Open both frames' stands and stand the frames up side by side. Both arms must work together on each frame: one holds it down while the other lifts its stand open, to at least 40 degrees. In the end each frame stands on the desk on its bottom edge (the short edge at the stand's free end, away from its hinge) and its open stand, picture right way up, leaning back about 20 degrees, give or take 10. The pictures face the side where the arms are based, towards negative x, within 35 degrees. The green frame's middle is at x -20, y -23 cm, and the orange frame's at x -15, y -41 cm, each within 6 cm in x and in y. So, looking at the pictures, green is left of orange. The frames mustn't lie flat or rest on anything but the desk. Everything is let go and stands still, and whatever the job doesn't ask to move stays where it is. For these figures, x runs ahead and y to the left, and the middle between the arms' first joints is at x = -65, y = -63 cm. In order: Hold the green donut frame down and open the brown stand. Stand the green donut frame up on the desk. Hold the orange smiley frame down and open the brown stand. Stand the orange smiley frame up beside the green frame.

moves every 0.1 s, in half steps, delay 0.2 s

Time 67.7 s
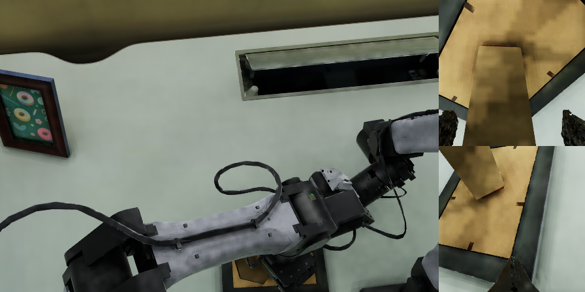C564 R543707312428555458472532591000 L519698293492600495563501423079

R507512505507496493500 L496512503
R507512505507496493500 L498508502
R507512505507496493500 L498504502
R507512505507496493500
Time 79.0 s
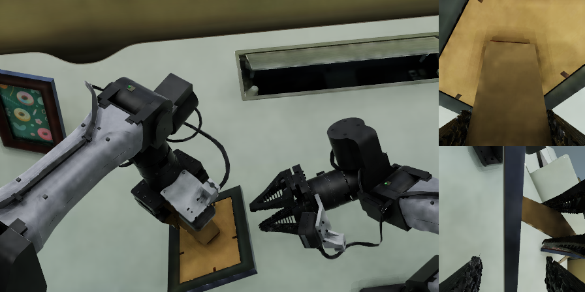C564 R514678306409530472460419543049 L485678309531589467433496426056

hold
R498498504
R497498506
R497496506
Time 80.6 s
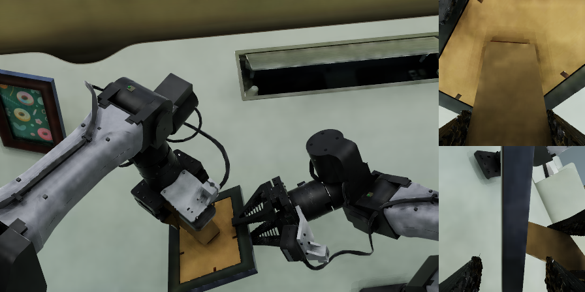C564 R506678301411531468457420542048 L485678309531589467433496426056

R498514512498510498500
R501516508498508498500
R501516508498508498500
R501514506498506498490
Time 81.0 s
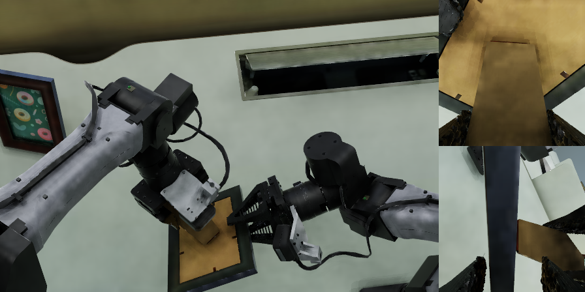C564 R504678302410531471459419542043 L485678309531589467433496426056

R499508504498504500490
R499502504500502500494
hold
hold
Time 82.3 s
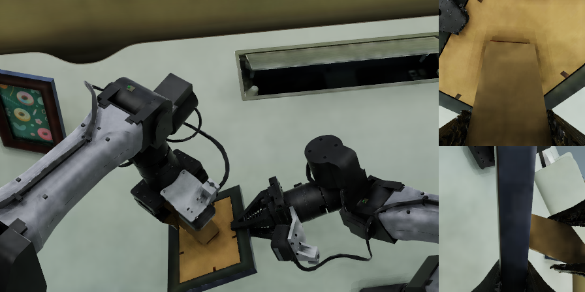C564 R504680302409531473460420544013 L485678309531589467433496426056

L500500500500500498517
R498492498
R499490496
R499490496
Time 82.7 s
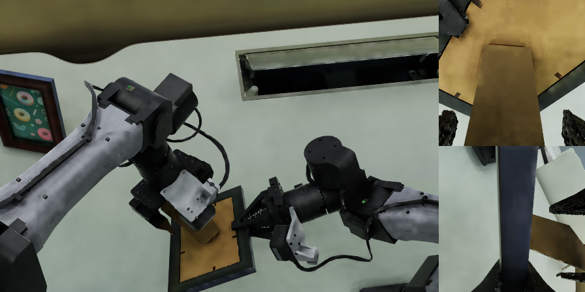C564 R505681303409533474459421545013 L485678309531589467433496425079

R498490498 L503482527506500497500
R499490496 L506462551515500492500
R498490498 L506462551515502492500
R498490498 L505452555517502492500
R498490498 L501454553515504496500
R498490498 L500448561517504496500
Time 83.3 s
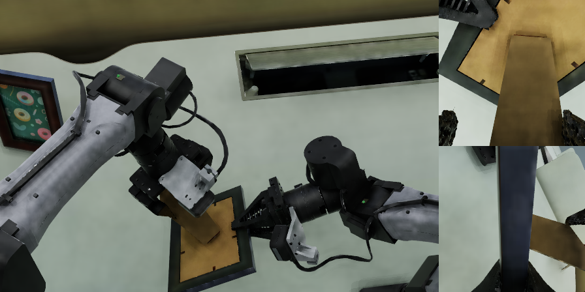C564 R505681303409533474459421545013 L486673315536590475435505424079

R498492498 L498438550520502499500
R498492498 L496432534524500503500
R498492500 L495436522523500507500
R488492519494502503490 L493438491525496511500
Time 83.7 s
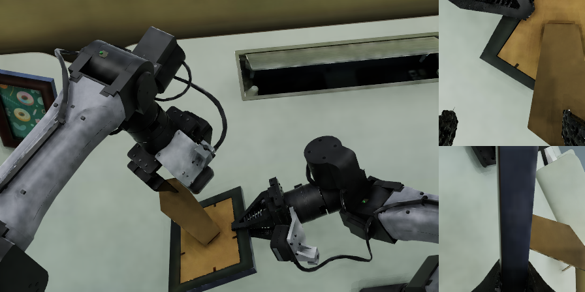C564 R505681302409533474459421545013 L487663324541590485435517426079

R477492535483506504490 L493438461524492515500
R467490550479508503490 L495436441524488515500
R459488565475512505490 L489442428525484513500
R456482579473514507490 L479460427520478515500
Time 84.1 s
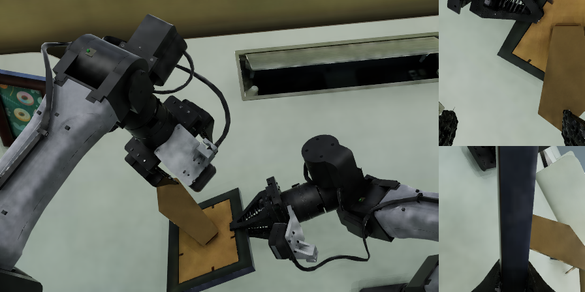C564 R503682304409531471458425551013 L489652320540592497435526428079

R456482579471516506490 L474474432518476514500
R453484585467516506490 L472476438519472510500
R451484586465516508490 L467478439521470509500
R455486581469516506490 L468482452519472506500
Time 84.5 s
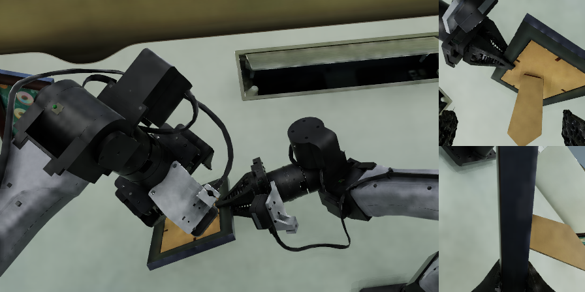C564 R497681312408527473462432563013 L487646308537593506438530428079

R457486583467516506490 L470482464520472503496
R455484585465516506490 L469488474520472501500
R457488581469516506490 L474492481518474500500
R459492585467518504490 L482492498514478500500
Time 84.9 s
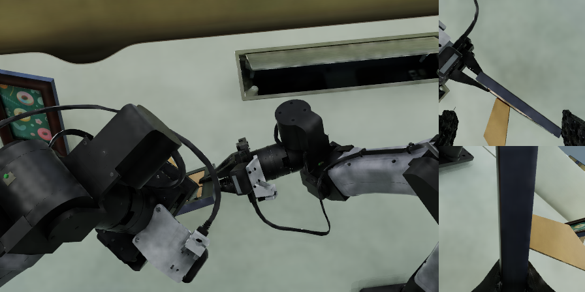C564 R489680323406521474467444576013 L483643296536592515443535425077

R459494587463520503490 L492492513512482500500
R461494586467518504490 L497496522510486501500
R460496592465520504490 L499498520510490503500
R460498596465522504490 L502496518510492501500
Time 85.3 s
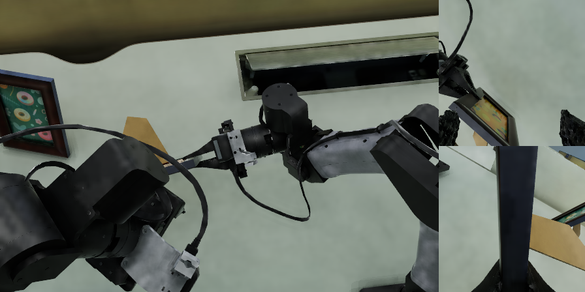C564 R482678333404515476472458586013 L480642292536591521448538423076

R462500590467522504490 L502496518510494501500
R462502594465524504490 L502496514508496501500
R459502600463526503490 L504496513506496499500
R461502598467526502490 L507496509
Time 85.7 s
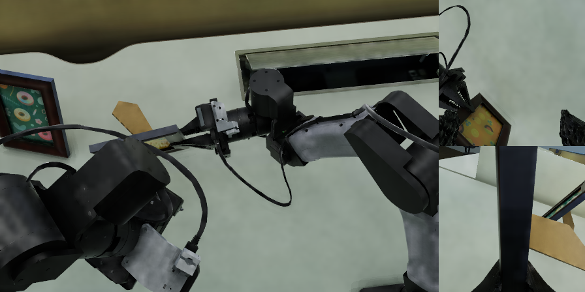C564 R475678343403510478476474594013 L479642293534591523450538422076

R463504604466528502490 L507496507
R462506610464532501490 L505498505
R465510604466530502490 L504500502
R464516608462534499490
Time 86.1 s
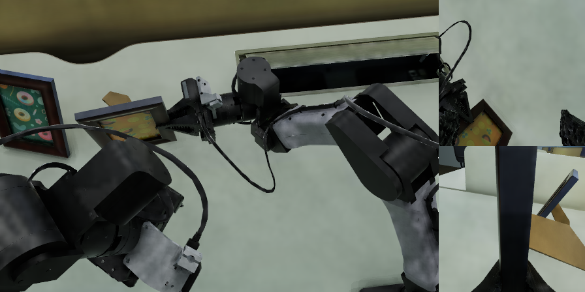C564 R468677352402506480479491597013 L480642294534591526451540422076

R464518612458534499490
R468518605464532499490
R470526609460534499490
R472534605456534496490
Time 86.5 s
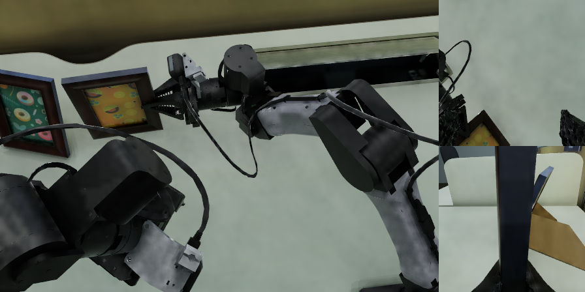C564 R460676363401502485485508599013 L480642295535590526452541423076

R475538602458534497490
R485548589464532495490
R492554578470530496490
R495556570476528497490
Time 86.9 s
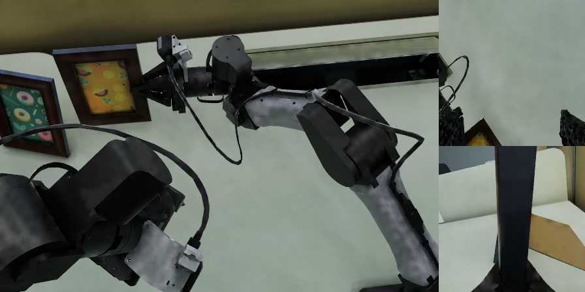C564 R455677371400500491491525596013 L480642295534590526452541423076

R498552564480528497490
R503538559486526498490
R505530553492524499490
R504526549498522500490
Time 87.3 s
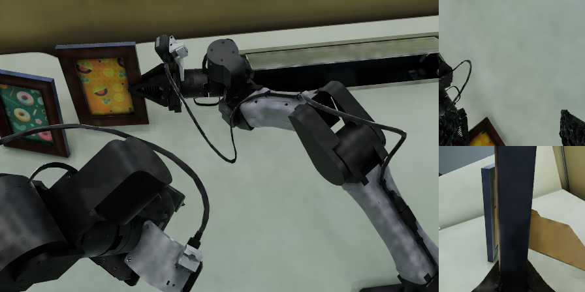C564 R454683374400502494495535594013 L480642295534590526452541423076

R504528547500522500490
R506534547502522500490
R506536547502522500490
R506530545502522502490
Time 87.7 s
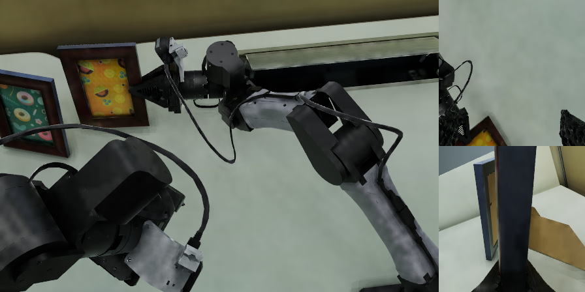C564 R454685375400502494496538593013 L480642295534590526452541423076

R506520545504520502490
R506514545504520502490
R506514545506520503490
R506512545506520503490
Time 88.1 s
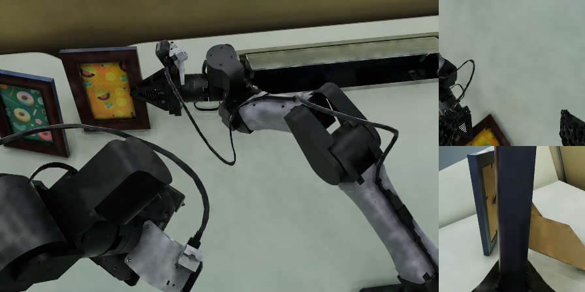C564 R454688375400503495496539592013 L480642295534590526452541423076

R506512545506520503490
R509512541504520502490
R508512533502518500490
R507510525500512500490
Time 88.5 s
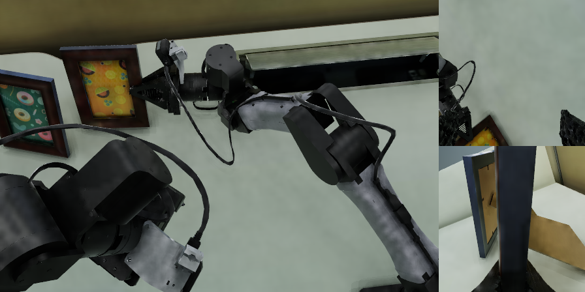C564 R453688377400502497498538593013 L480642295534590526452541423076

R502508512500508500490
R499508504
R498508498
R499508496
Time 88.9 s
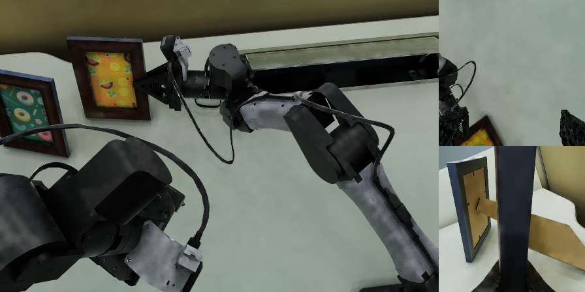C564 R454688381400501504504536593013 L480642295534590526452541423076

R499506494
R499506494
R499506494
R499506496
R499506496
R499506496
R499506496
R499506496498498498540
R499506496498498498540
R501506496498498498529
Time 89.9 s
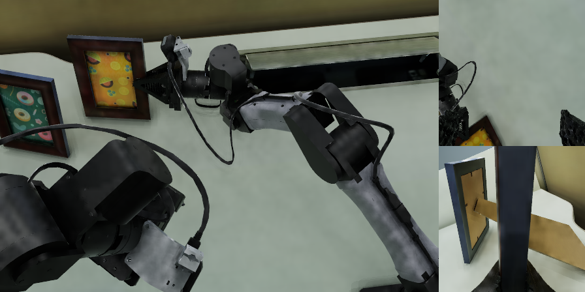C564 R454689381400501505505536593018 L480642295534590526452541423076

R501506496
R501506496
R501506496
R501506496
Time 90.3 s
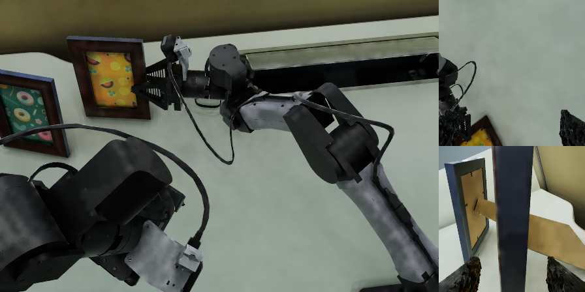C564 R455689381400501505505536593051 L480642295534590526451541423076

R514498498
R529490498
R553476495
R575446497
R574410503509498507500
R574376505518498514500
R575372499520496515500
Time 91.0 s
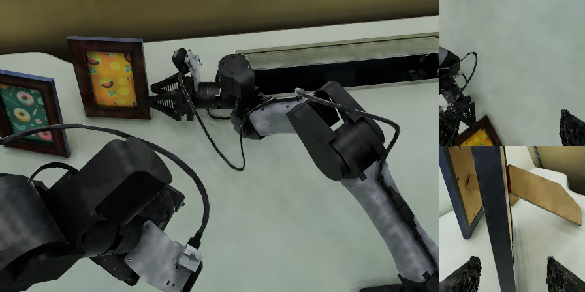C564 R462698379401509505509544589051 L480642295534590526451541423076

R566394488517494512500
R568398489513494510500
R572398489511494509500
R570396487511494507500
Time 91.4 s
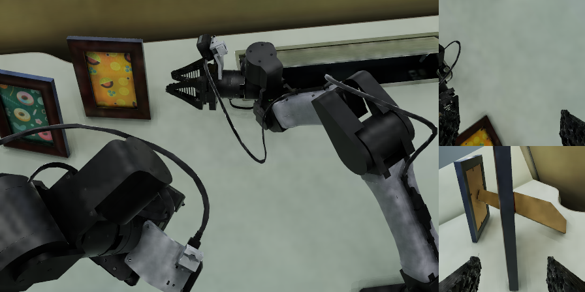C564 R473688381400506507509541591051 L480642295534590526451541423076

R562392490513494508500
R538408489511494507500
R520432486509494507500
R508456485505494505500
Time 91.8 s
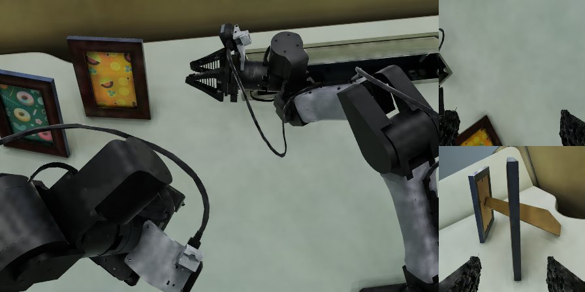C564 R484677381400504507508539592051 L480642295534590526451541423076

R508464485504494502500
R507462489504496502500
R507462489505496505500
R507464493503498504500
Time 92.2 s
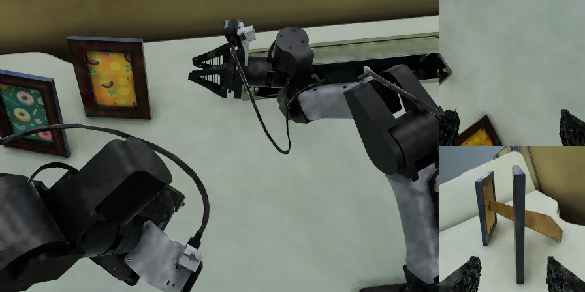C564 R484677381400503506507539592051 L480642295534590526451541423076

R504470497
R504480499
R504492501
hold
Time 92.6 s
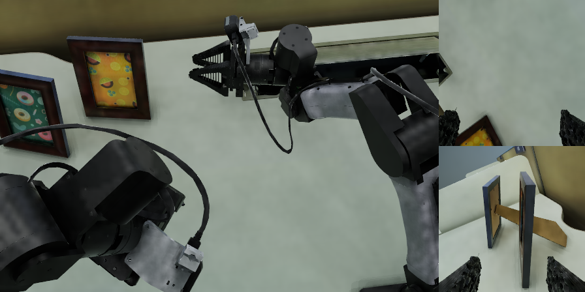C564 R484672379400502504505537593051 L480642295534590526451541423076

hold
hold
hold
hold
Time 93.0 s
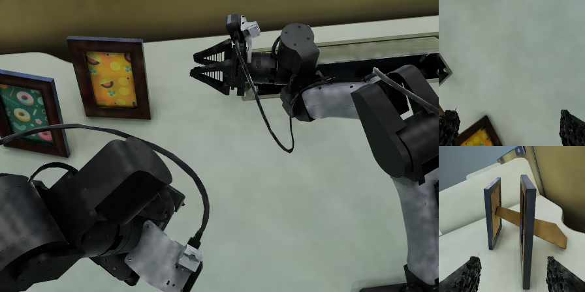C564 R485672379400501504505537593051 L480642295534590526451541423076

hold
hold
hold
hold
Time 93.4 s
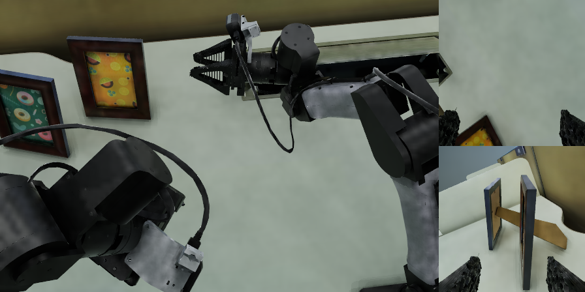C564 R485671379400501504504537593051 L480642295534590526451541423076

hold
hold
hold
hold
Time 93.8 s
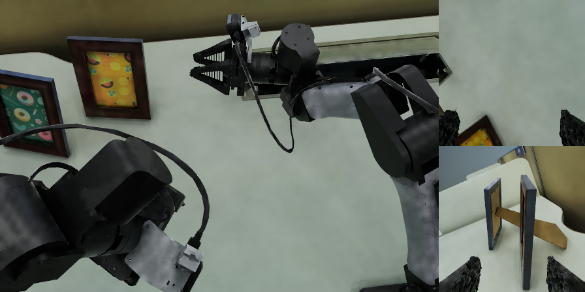C564 R485671379400501504504537593051 L480642295534590526451541423076

hold
hold
hold
hold
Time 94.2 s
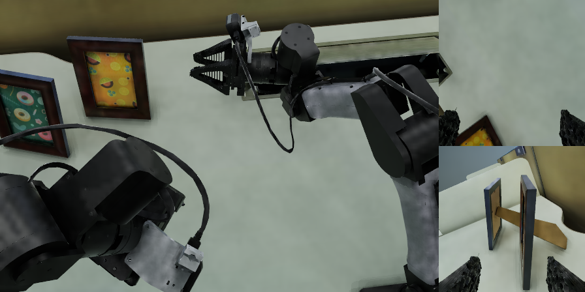C564 R485671379400501504504537593051 L480642295534590526451541423076

done
